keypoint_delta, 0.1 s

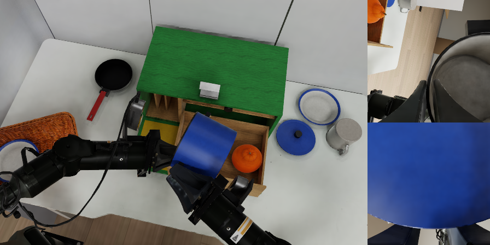R -11 580 166, -74 -3 67, -23 95 -21, 26. L -7 653 231, 96 28 10, 26 -95 17, 7. Camera 990, 0 91 42, 100 0 0

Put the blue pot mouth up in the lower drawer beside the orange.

R500500500494525495506475506 L500500500498506499502494501
